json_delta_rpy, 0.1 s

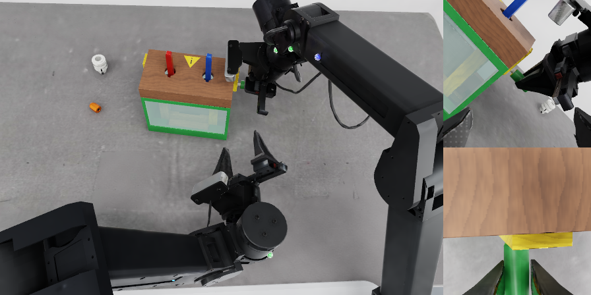R 457 -109 102, 28 22 -93, 96 -15 25, 16. L 295 -74 138, 100 -3 -7, 4 -69 73, 70. Camera 1 4 704, 46 -7 -89, -4 -100 5

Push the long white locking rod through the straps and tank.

{"right": {"position": {"x": 0.3, "y": 1.7, "z": 0.1}, "grip": 0.00}, "left": {"grip": 0.62}}
